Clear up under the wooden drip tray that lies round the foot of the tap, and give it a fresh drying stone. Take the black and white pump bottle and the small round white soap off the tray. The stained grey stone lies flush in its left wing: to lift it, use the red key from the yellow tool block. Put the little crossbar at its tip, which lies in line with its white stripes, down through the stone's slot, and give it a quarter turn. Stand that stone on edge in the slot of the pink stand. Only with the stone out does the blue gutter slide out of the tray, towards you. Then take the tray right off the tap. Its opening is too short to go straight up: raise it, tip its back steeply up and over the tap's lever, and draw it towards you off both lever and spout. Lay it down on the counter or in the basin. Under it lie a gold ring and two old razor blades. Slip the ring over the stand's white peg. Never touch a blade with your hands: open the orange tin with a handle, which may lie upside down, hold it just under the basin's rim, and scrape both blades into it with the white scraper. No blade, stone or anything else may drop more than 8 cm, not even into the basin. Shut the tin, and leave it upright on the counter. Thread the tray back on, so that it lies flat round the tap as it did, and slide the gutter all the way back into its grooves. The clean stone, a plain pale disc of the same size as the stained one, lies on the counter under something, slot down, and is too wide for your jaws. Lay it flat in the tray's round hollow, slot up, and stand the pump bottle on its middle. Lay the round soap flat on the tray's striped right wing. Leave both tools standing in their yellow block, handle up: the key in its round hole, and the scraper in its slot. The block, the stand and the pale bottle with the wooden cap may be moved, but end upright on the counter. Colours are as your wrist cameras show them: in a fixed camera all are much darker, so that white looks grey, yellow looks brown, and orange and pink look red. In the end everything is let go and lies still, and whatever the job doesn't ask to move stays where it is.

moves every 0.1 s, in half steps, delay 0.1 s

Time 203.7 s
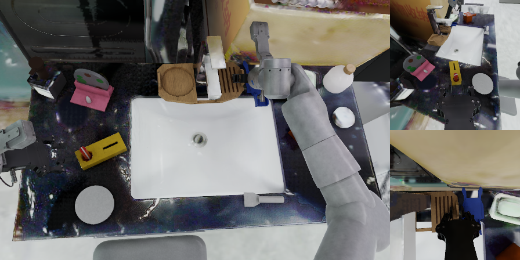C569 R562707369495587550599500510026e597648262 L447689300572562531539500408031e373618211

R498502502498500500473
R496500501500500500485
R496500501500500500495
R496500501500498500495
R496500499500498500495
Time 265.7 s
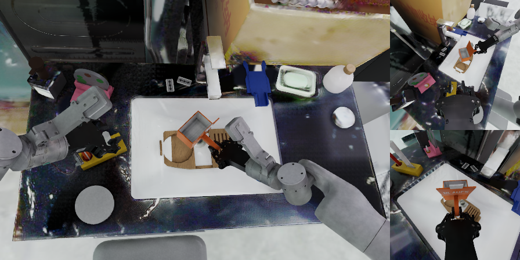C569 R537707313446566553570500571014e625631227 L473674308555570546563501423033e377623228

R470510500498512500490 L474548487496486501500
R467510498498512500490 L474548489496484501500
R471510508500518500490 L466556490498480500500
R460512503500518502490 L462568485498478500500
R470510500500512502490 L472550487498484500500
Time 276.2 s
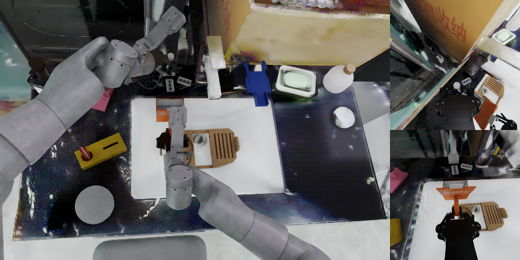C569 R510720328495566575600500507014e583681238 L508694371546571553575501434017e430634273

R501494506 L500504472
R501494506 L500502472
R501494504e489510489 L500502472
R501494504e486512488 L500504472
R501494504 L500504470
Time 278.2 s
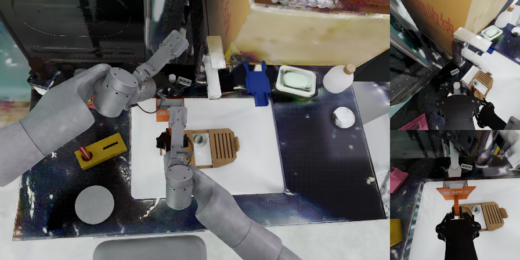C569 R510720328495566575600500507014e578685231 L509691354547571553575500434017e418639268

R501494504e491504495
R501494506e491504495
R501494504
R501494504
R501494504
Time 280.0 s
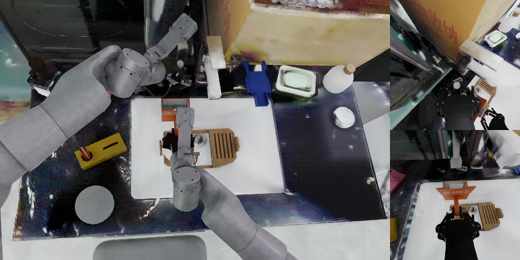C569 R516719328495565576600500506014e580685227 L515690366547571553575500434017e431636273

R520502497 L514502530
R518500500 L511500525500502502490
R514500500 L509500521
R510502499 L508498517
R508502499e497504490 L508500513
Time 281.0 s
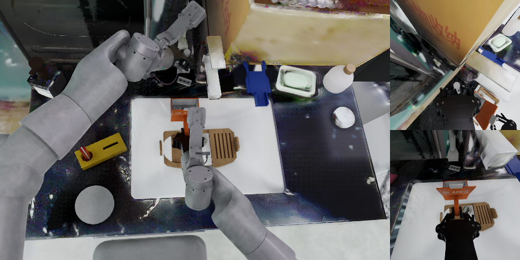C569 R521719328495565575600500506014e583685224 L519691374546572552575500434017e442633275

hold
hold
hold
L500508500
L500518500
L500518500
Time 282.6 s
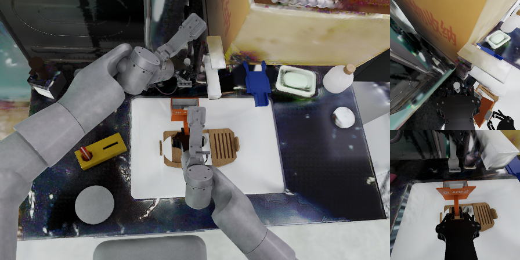C569 R521719329495566575600500506014e583685225 L520694367546571553575501433017e436637274

L500504470
L500504470
L500504472
L502504471
L502504471
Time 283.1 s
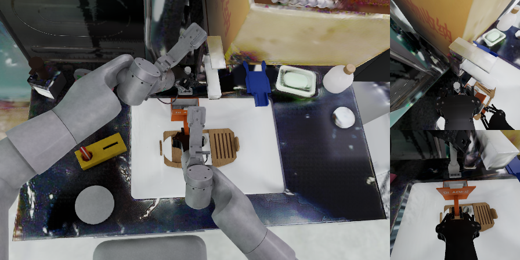C569 R521719329495566575600500506014e583685225 L520694361546571553575501433017e431639273

L501504474
L499504476
L499502476
L501500476e491518491
L500500484e495516493
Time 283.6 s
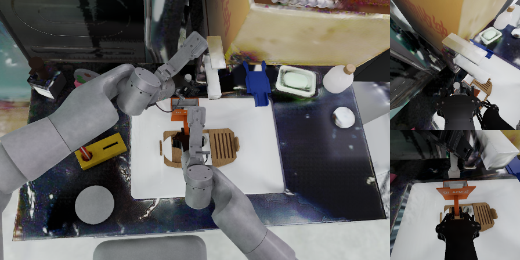C569 R521719329495566575600500506014e583685225 L520694355546572553574501433017e428640271

L501486494
L498472500
L500476500
L500490500
L498498500
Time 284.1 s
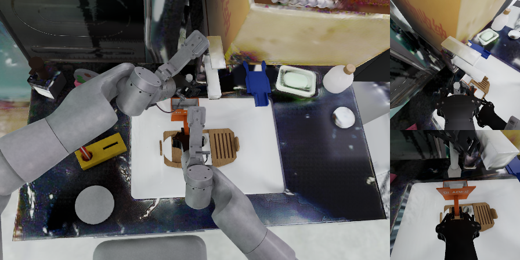C569 R521719329495566575600500506014e583685224 L520690354546571552574500433017e425641271

hold
R500498486 L475480497
R500498468 L455462494500498500490
R499498460498492500490 L441466481500490500490
R497498460498486498490 L443480463500486500490
R500496466500484498490 L448492454500486500490
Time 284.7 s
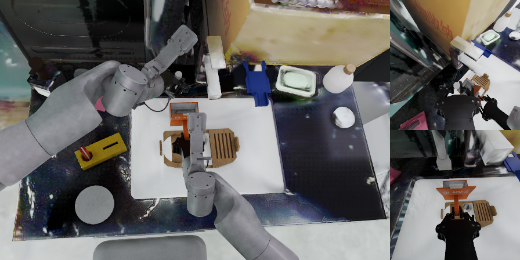C569 R521718323492566575599500511014e587684221 L510684350543572555578501438017e418641268

R496494468500480500490 L450496452500484498490
R496492470498478498490 L449498448500484498490
R498492472498476498490e541476489 L447498446500482500490
R497490474500476500490 L447496448500482500490
R501492474500478500490 L449496448500484498490
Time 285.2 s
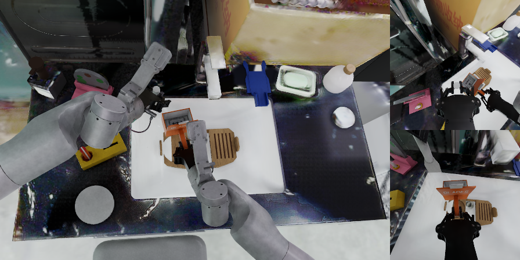C569 R519716316477566572595501530014e596679219 L496683338534571561587501451017e407646259

R500492472500478498490 L447498448500484498490
R502494484500488498490 L468498468500490500490
R503498494 L470498468500490500490e481514474
L456496457500484500490e473514465
L447500446500482500490
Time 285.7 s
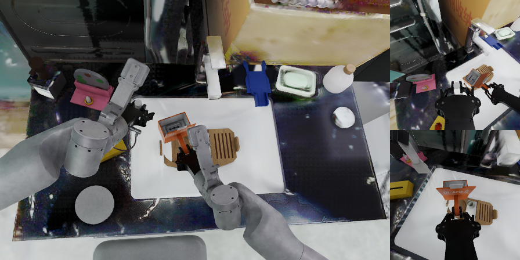C569 R519715313471566570592500539014e602675218 L485683328526571565593501463017e399649251

L470498470500490500490
L472502471500494500490
L464502468500494498490
L461506467498494500490
L473504475
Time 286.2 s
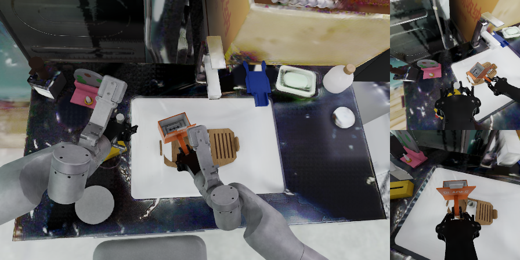C569 R519715313471566569592500539014e602675218 L476683319521571567595500470017e392648244

L479504480e477480481
L480506484e477478481
L480504486
L486504488
L489504489
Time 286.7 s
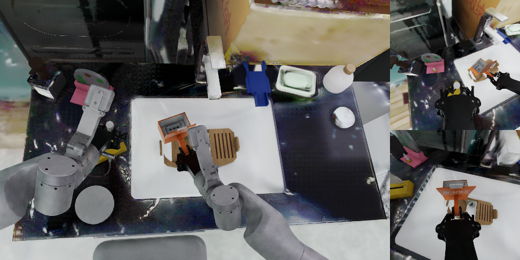C569 R519715312471566569592500539014e602674218 L472684316520571567596500471017e387645239

L491504489
L489504489
L489504489
L491504491
L497502494
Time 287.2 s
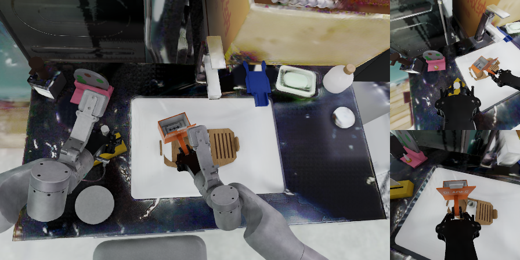C569 R519715312471566569592500539014e602674218 L469685314520572567596500471017e385644236

L500500498
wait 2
L500506500
L500512500
L500514498
L500514498
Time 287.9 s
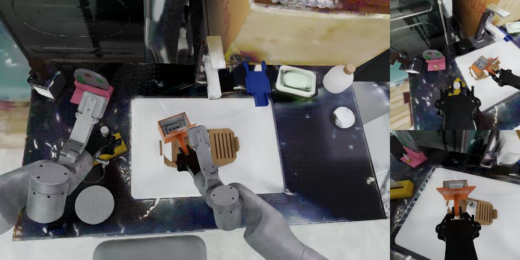C569 R519715312471566569592500539014e602674218 L469686314520571567596500470017e385645235

L500510498
L499506496
L500504500
L501504504
L500506502
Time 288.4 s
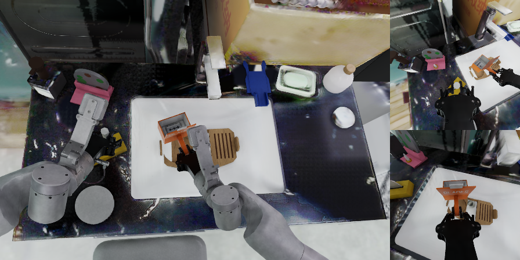C569 R519715312471566569592500539014e602674218 L469687314521571567596500470017e385645235

L498510500
L498512498
L498514496
L498508498
L498504498
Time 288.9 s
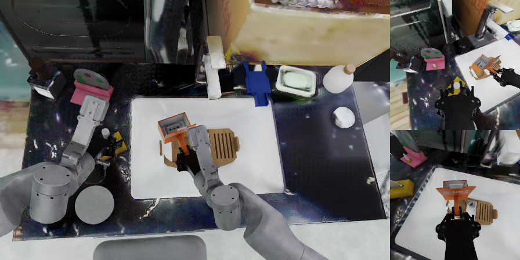C569 R519715312471566569592500539014e602674218 L470689313521571567595500470017e385646234

hold
hold
L498508500
L498514500
L500516498
L500516498
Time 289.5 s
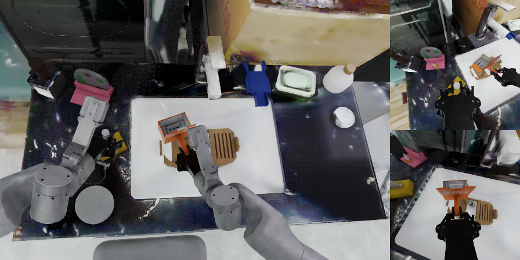C569 R519715312471566569592500539014e602674218 L469691314520571567596501471017e385646234

L500512498
L500506500
hold
L500502500500498500518
L500502500500500500518
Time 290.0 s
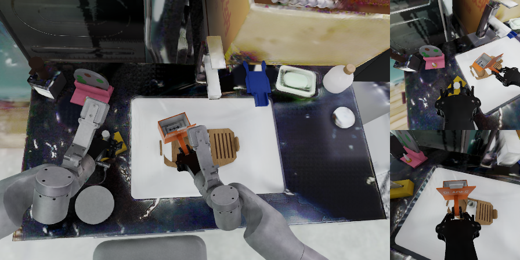C569 R519715312471566569592500539014e602674218 L469692314520571567596500471018e385647234

L502502498500500500516
hold
hold
hold
hold
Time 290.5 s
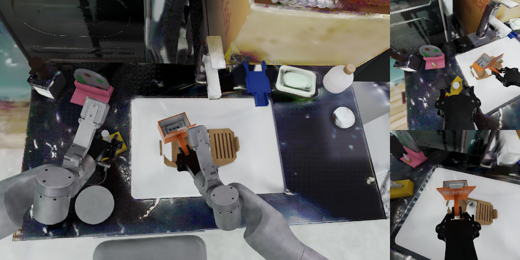C569 R519715312471566569592500539014e602674218 L469693313520571567596500471034e385646235

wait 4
L500468502
L501436504
L525434523506510497495
L551452534508520497495
L539474525504514498500
L543486525506516497491
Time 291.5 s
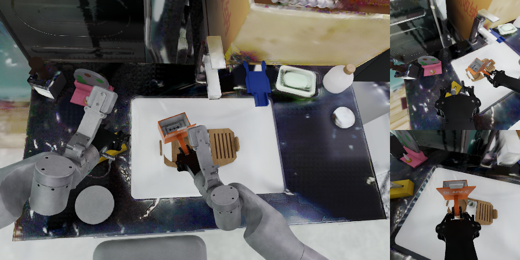C569 R519715312471566569592500539014e602674218 L476682317527570566593500463030e388645240

L558496527505522495492
L564502528503524496495
L565504518506524497491
L569508507506526497492e529522523
L564510500503524496495e526522517
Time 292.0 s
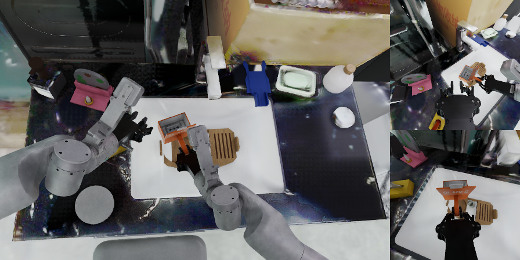C569 R519715312471566569592500539014e602674218 L493681322544565563582500443016e393647246

L561514488503520496493
L562516478504522498494
L563518472503522496500
L538512483502514498500
L530512482502510498492
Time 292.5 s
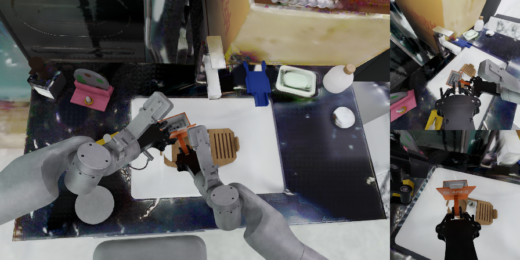C569 R519715312471566569592500539014e602674218 L508684317556561556571499429009e398651249

L530510484502510498492
L530512482500512498500
L523508487502510500500
L517506492502506500500e508512501
L515504492502504498500e508512499
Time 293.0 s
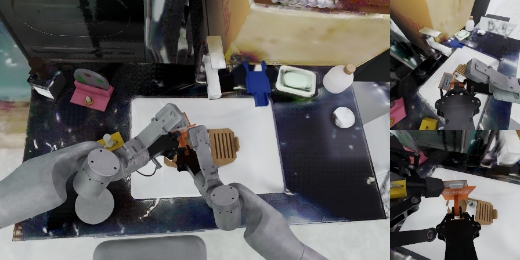C569 R519715312471566569592500539014e602674218 L514686313562559552565500424000e400652250

L513506492500504498500
L511504495500504500500
L511504495500504500500
L511504495500504500500
L508504497
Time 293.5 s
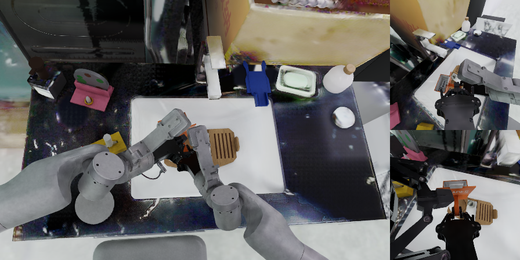C569 R519715312471566569592500539014e602674218 L517687311564558550562500421000e401654250

hold
hold
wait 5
R504488499 L515490508
R510476501 L530480514
R515466504 L529488519
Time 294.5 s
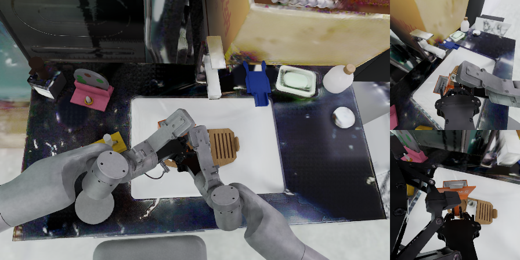C569 R520713312470566569592500539014e603674218 L521686312564558550561500421000e403654252

R515466504 L518504518
R508480503 L504524518
R504492501 L498534514
L490524519
L489508522
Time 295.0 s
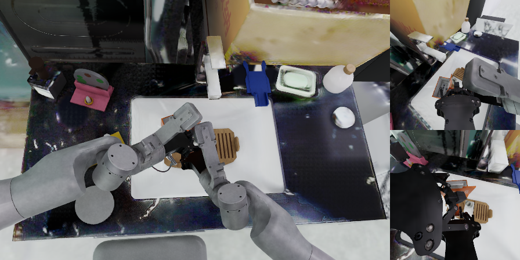C569 R521709312471566569592500539014e604673218 L522690317564558550561499421000e407654255

L487494526
L487492528
L486492532
L484494532
L481500539e500500500
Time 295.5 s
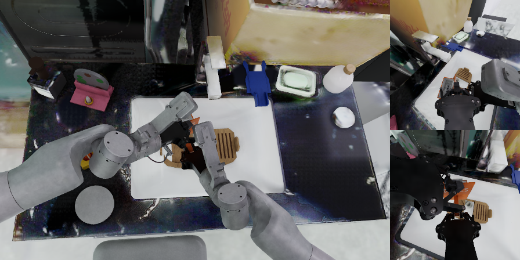C569 R522708312471566569592500539014e604673218 L520689323564558549561499421000e406653256

L479506545e502502500
L479522541
L482532536
L486542530
L489546524
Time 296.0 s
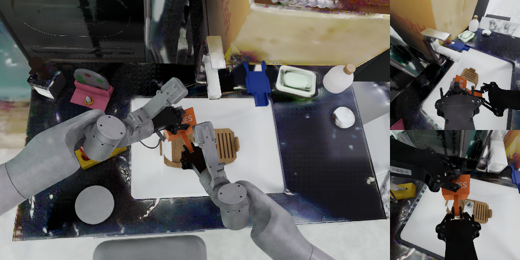C569 R522708312471566569592500539014e604673218 L516695333564558550562500421000e407653256

L494538513
L497530504
L498524502
L498526500
L500516500
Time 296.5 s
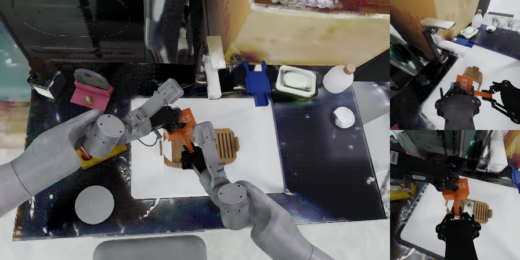C569 R522708312471566569592500539014e604673218 L515702336564558550562500421000e408654256

L500508498
L500492498
L500480498
L500476500
L498482502
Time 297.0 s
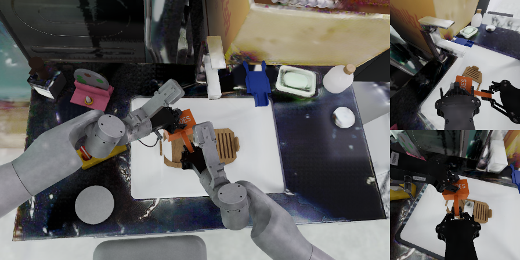C569 R522708312471566569592500539014e604673218 L515700335564558550561500421000e408654256

L496486501e497506494
L496486501e497506494
L500486500
L500486498
L500484500
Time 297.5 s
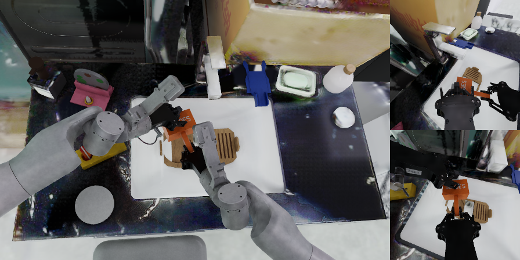C569 R522708312471566569592500539014e604673218 L515697335564558550561500421000e408654256

L498486500
L498492500
L498496500
hold
hold
hold
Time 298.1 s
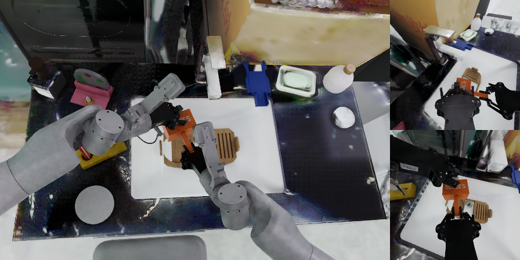C569 R522708312471566569592500539014e604673218 L515695335564558550561500421000e407654255

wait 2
L472490504502492498514
L442478505504484498508
L436480506504484498506
R523488491 L440480504504484498500
R546476482 L436478504504480498505
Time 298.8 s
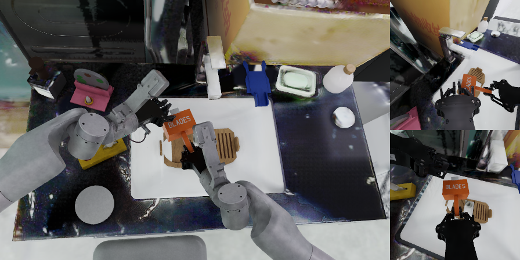C569 R523707312470566569592501539014e606671217 L503690337559556559570501429008e401653250

R554476481 L440480504501482496505
R561488488500506498490 L444480503501484496510e477510465
R570496497500510498490 L440480506504482498507e477510465
R577502500498512498490 L440480504504482498500
R548504498498506498490 L464488501502490498500
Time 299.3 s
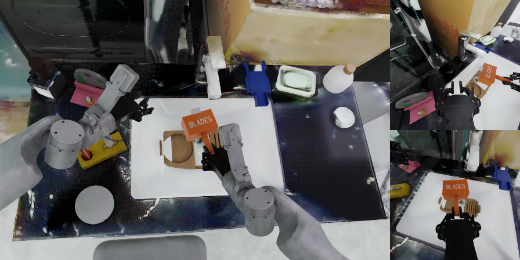C569 R539703311474565571594501533014e615660211 L487685338549553569581501441017e394654242

R548504498500506498490 L464488503502488498507
R561500500500510500490e521462473 L450482504502484498507
R579500502499512496490e525452471 L438478504504482498500
R548506498498506498490 L462486503502490498500
R548506498498506498490 L490500499
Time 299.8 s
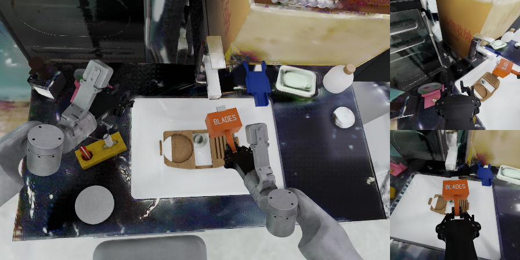C569 R552702312480565574596500527014e621650205 L476680339542551576587500451024e390653237

R565504502498510500490 Le504510498
R581504502498512498490
R550510496496508497490
R550510496496508497490e501490478
R563504502498510500490e495496464
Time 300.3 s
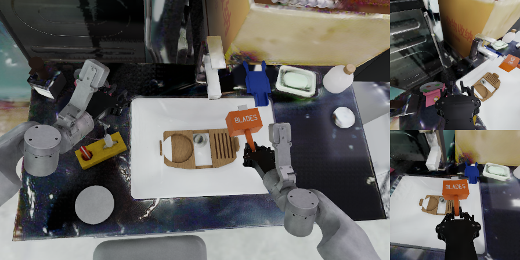C569 R565701313485565575598500520014e624642201 L476680339542551575587500451024e390653236

R581502504500512500490
R552510495498508498490
R552510495496510499490
R563504502498512500490
R579500506500514500490
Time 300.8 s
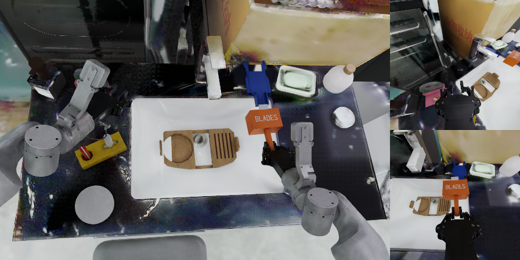C569 R581700314492564576599499511014e623642195 L476681339542551575587500451024e390653236

R550504500498508500490
R548504512498518500490
R556504527500528500490
R544498527502522500490
R530492532502524500490e496528531
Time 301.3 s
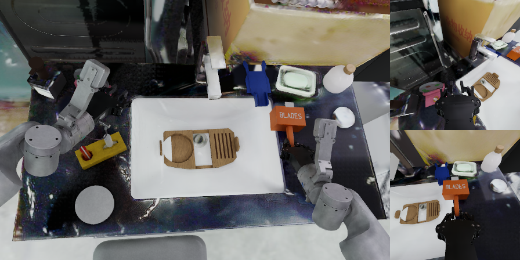C569 R594701318504565576600500495014e622645195 L476681339542551575587500451024e390653236

R529496537502528500490e495534543
R518492534504520501490
R516496530504516501490
R515510522500516500490
R513512521500514500490
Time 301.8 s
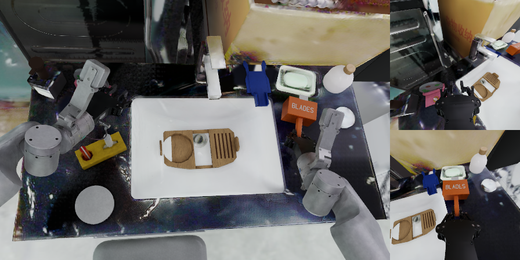C569 R599702324519565574597499476014e621650202 L476681339542551575587500451024e390653236

R508506519502510502490
R506502513502506502490
R503506506
R502510502
R502514500
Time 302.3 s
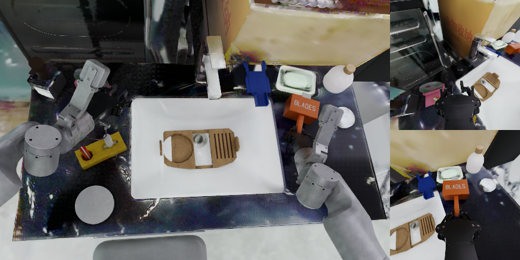C569 R600704326522564574596500471014e619654205 L476681339542551575587500451024e390653236

R502514500
R502514500
R502510500
R502504500
R502502502500500500521
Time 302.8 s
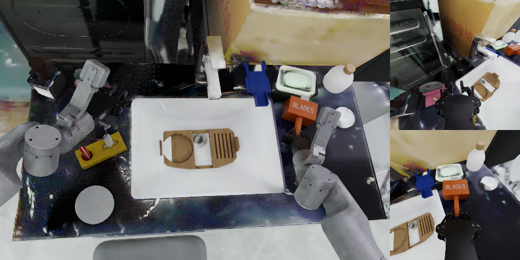C569 R600706326522564574596500471014e619654205 L476681339542551575587500451024e390653236

R500502502500500500521
R502502500500502500517
R502504498
R500504498
R500504498
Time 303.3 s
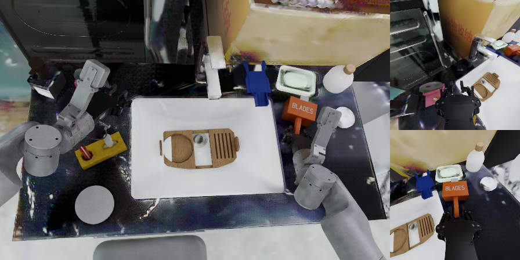C569 R601705326523564574596500471033e619654204 L476681339542551575587500451024e390653236

R500504498
R500504498
R500504498
R500504498
R500504498
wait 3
R496476480
R489450463
R471446459494492499500
R455458463488486500500
R442476487484480500500
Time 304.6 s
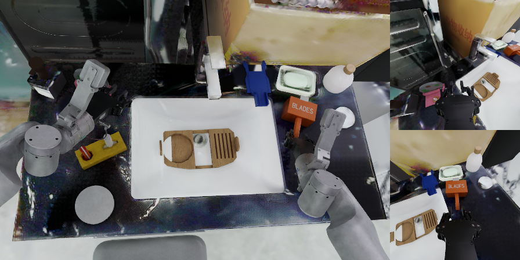C569 R595697319519567572597500474033e621651203 L476681339542551575587500451024e390653236

R432494507482476500500
R449494514488482500500e504498548
R462508517492486499495e495514539
R456536516490486501495
R453544514488484502500
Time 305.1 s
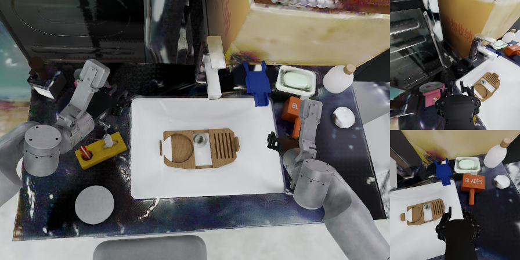C569 R581701319508577563600498491030e621650211 L476681339542551575587500451024e390653236

R461546513490488501500
R469554512492490501500
R469564508492490503500
R480540504496494502500
R480542504494494503500
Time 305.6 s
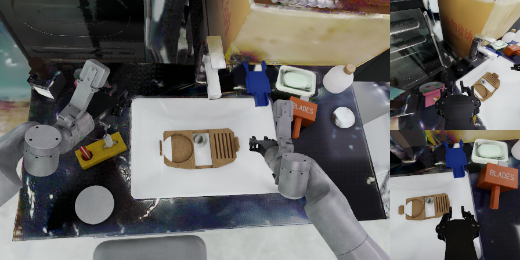C569 R574715321501582558600498500029e617658217 L476681339542551575587500451024e390653236

R477556507494492501500
R472564504492492501500
R480542503494494501500
R484532504496496501500
R487532506496496501500
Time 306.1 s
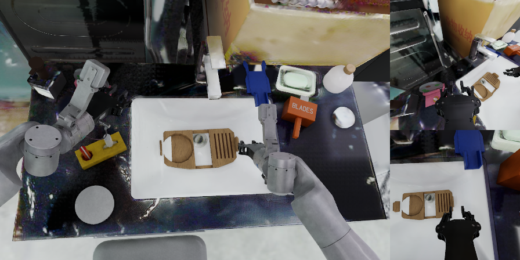C569 R569727322498584554600498506029e613663220 L476681339542551575587500451024e390653236

R484532502494496503500
R488524503
R492520503498496500500
R492516503
R496512502
